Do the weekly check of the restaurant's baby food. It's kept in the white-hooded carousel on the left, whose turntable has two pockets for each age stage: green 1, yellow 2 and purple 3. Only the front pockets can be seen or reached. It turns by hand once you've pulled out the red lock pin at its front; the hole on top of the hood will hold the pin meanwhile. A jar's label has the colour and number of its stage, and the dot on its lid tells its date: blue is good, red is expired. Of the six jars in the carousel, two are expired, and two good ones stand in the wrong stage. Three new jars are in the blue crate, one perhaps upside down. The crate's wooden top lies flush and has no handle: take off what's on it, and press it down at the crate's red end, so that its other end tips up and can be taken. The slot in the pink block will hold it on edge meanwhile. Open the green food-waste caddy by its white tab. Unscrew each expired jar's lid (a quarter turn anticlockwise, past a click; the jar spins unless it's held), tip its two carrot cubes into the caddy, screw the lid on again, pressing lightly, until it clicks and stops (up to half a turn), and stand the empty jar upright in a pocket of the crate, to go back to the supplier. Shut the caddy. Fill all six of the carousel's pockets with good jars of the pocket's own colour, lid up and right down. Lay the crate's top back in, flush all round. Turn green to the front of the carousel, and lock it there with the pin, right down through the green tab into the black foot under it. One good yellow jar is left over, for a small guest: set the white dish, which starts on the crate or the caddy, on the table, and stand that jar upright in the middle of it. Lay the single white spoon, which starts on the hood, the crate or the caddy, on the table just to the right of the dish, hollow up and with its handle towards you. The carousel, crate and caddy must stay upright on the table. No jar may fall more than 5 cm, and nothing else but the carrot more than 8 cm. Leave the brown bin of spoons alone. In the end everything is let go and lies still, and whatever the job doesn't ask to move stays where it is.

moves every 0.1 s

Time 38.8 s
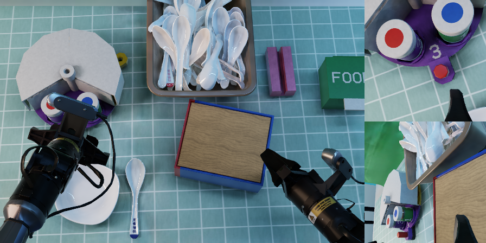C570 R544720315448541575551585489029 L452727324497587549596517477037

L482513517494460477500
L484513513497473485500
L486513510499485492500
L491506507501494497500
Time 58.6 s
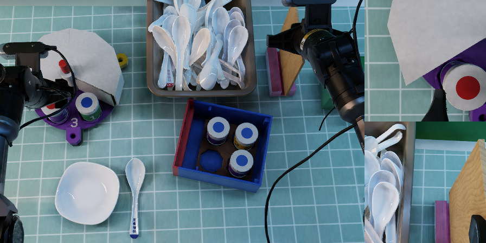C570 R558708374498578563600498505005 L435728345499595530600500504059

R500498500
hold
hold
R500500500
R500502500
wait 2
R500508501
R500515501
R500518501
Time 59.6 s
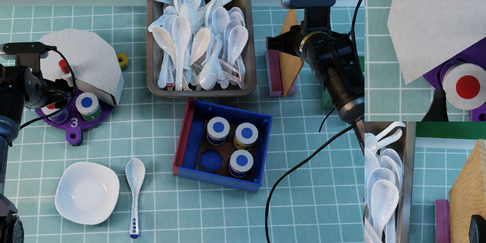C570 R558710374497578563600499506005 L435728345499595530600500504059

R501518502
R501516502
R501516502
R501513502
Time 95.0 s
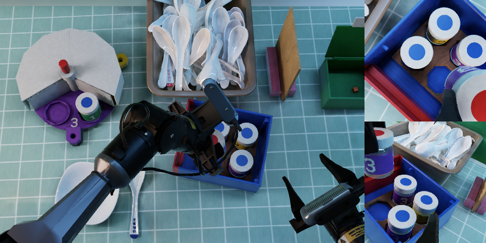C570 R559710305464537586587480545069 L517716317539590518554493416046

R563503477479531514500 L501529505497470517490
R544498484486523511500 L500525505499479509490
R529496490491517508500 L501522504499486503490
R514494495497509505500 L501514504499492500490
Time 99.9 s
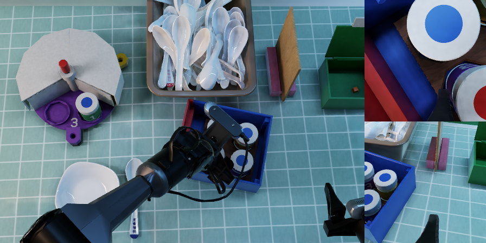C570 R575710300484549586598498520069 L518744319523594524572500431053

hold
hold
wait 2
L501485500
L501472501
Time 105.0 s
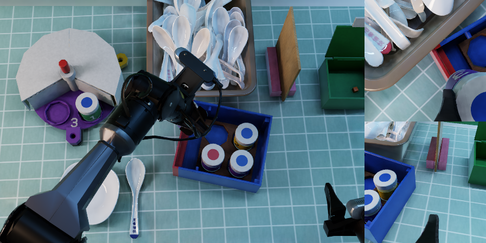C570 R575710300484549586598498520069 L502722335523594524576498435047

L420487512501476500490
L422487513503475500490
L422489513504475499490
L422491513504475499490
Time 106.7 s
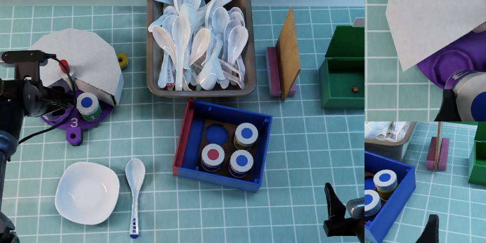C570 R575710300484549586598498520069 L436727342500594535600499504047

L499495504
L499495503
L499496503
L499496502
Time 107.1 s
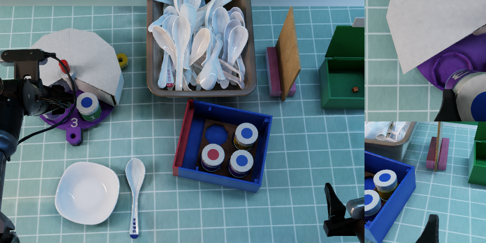C570 R575710300484549586598498520069 L436726343500593536600499504047

L500497501
hold
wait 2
L498508504
L497516509
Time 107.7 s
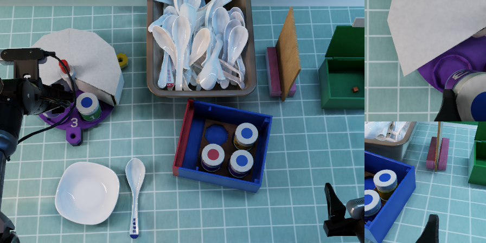C570 R575710300484549586598498520069 L436727344500593537600499504047

L497526508
L498533505
L500531501
L500529498
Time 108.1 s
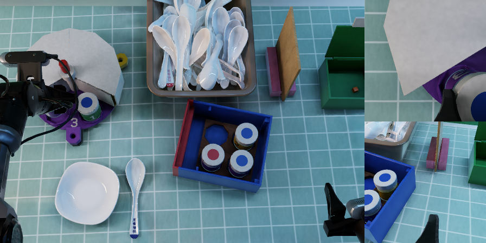C570 R575710300484549586598498520069 L435734346499593538600499504047

L500524497
L501521497
L501516497
L501511496
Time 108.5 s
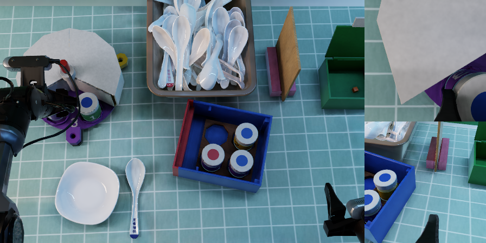C570 R575710300484549586598498520069 L435739346499592538600500504047

L501508496
L501508496
L501507496
L501507496
L501507496
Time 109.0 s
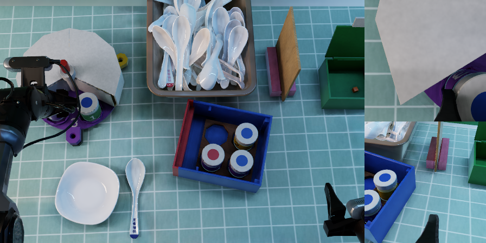C570 R575710300484549586598498520069 L435739346499592538600500504047

L501506496
L501505497
hold
hold
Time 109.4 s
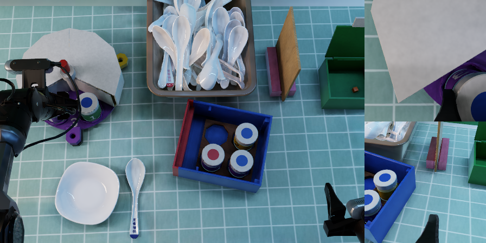C570 R575710300484549586598498520069 L435741345499593537600499504047

hold
L500500500500500500514
L500500500500500500514
L500500500500500500511
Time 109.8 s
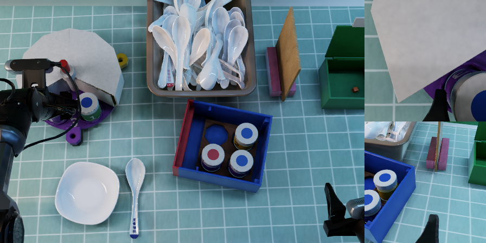C570 R575710300484549586598498520069 L435741345499593537600499504059

hold
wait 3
L502483499
L503467499
L514459500499501500500
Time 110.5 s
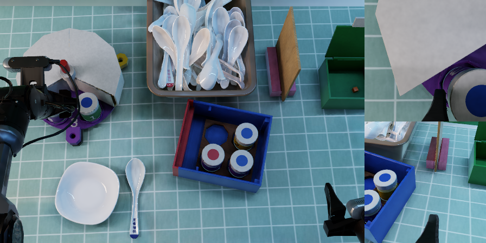C570 R575710300484549586598498520069 L435736345500593536600499504059

L526458501499503500500
L539474500497505500500
L545487500495506501500
L537497500494504501500
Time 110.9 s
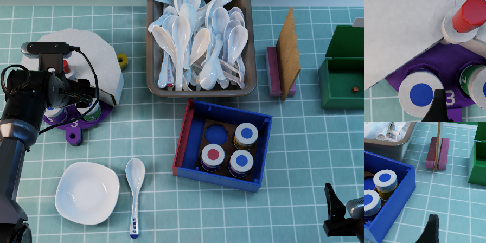C570 R575710300484549586598498520069 L448727347502594534600498498059

L526503499494502501500
L512504499496501501500
L504502499
hold
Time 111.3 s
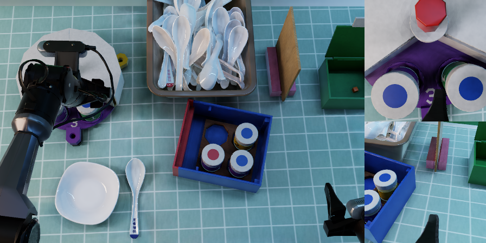C570 R575710300484549586598498520069 L453729346503595531600498497059

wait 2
L501509500
L503520500
L502527500
L502531500
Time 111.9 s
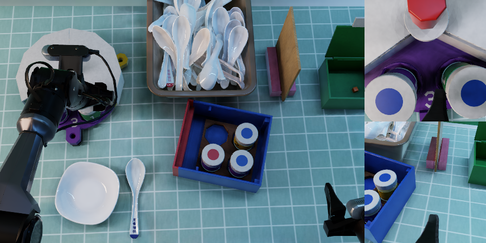C570 R575710300484549586598498520069 L453734346502595530600499496059

L501527501
L500521501
L500513501
L500507500
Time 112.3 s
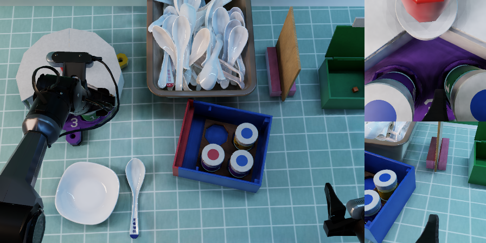C570 R575710300484549586598498520069 L453740346502595530600499497059

L500504500
L500503499
L500502499
L500503499
L500502499500500501460
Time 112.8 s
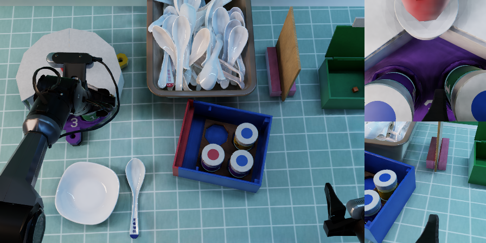C570 R575710300484549586598498520069 L453740346502595530600499497053

L500501500500500501460
L500501500500500501460
L499501500500500500460
L499501500500500500460
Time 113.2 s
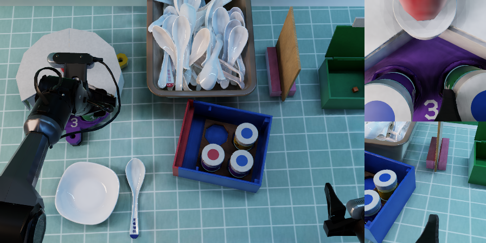C570 R575710300484549586598498520069 L453740346501595530600500497047

L499483499
L499464498
L489461484498499500490
L480460472499498500490
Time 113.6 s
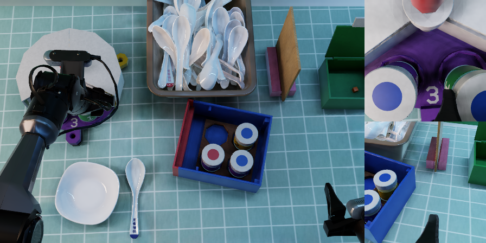C570 R575710300484549586598498520069 L452734343500596528600501497047

L467477454499496500490
L458494440498494500490
L454504433499491499490
L454505435502489499490
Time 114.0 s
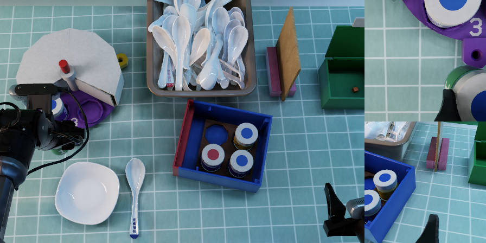C570 R575710300484549586598498520069 L439733322498597524600501505047

L459505444505488499490
L463506451506487500490
L476510470505491500490
L487513486504495500490
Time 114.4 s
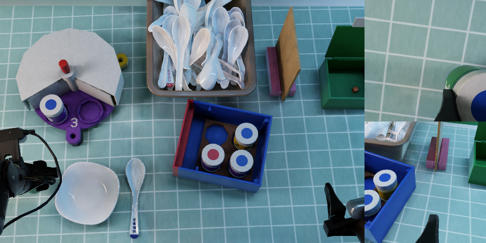C570 R575710300484549586598498520069 L428737305494597525598501517047

L495507498504499500490
L498500503504500499490
L499496504503500499490
L499495504
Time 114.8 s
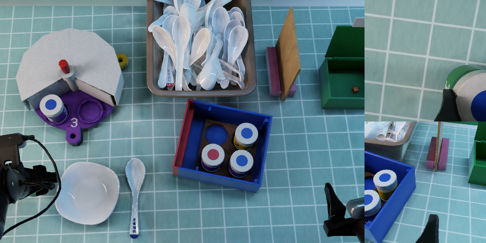C570 R575710300484549586598498520069 L427739305495596527599501517047

L499496503
L499496503
L500496503
L500496503
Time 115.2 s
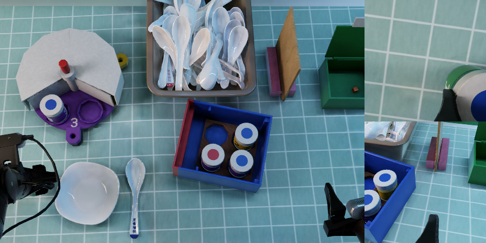C570 R575710300484549586598498520069 L427739305495596528598500517047

L500497502
L500498502
L500498502
L499498502
L500498501
L500499501
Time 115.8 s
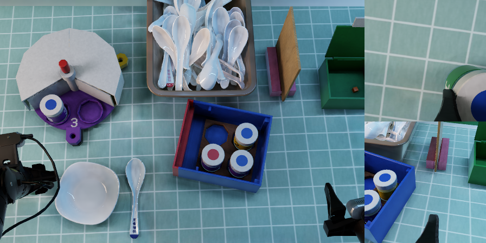C570 R575710300484549586598498520069 L427738305495596529598500517047

hold
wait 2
L500506500501500500490
L500512500
L500516499
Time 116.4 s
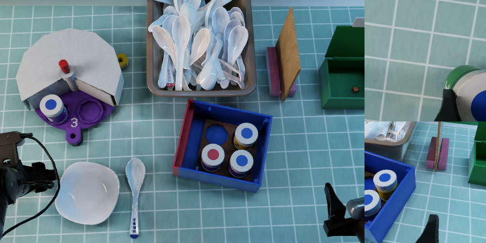C570 R575710300484549586598498520069 L427739307494595531598500518047

L500519497
L500519496
L500517496
L500513495
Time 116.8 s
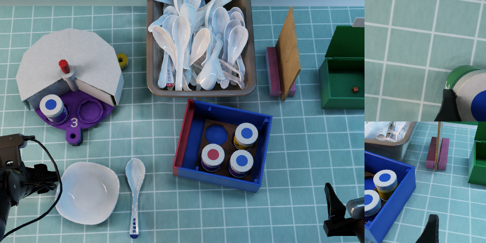C570 R575710300484549586598498520069 L427743307495595532598500517047

L501510495
L501508495
L501507495
L501507495
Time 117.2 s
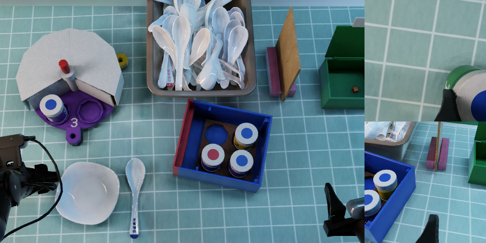C570 R575710300484549586598498520069 L427743307494595532598500517047

L501507494
L501505495
L500503497
hold
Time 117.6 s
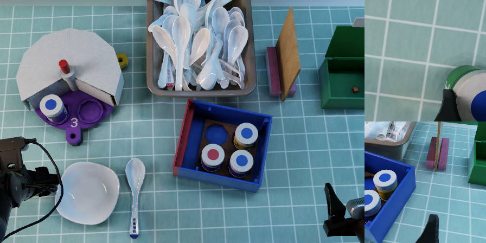C570 R575710300484549586598498520069 L427745306495595530598500517047

hold
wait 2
L500500500501499500514
L500500500501499500514
L500500500500499500511
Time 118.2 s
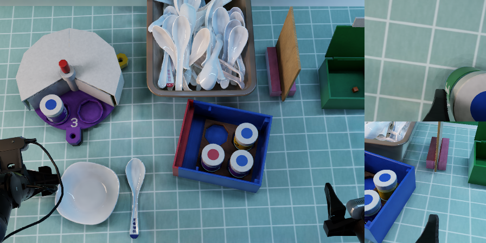C570 R575710300484549586598498520070 L427745306495595531598500518059

hold
hold
hold
hold
